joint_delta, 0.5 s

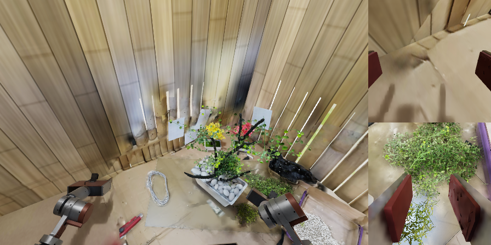R joints 102 -80 -113 -102 -23 90 63, 421 -374 159, 51 -43 -74, -68 -73 -4, 31. L joints -81 -90 103 -101 15 46 -18, 550 422 114, 73 1 -68, 1 -100 0, 84. Torso joints 196. Base. Camera 60 1 930, 76 0 -65, 0 -100 0

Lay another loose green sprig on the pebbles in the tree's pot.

R552477602604510496497501 B500500500
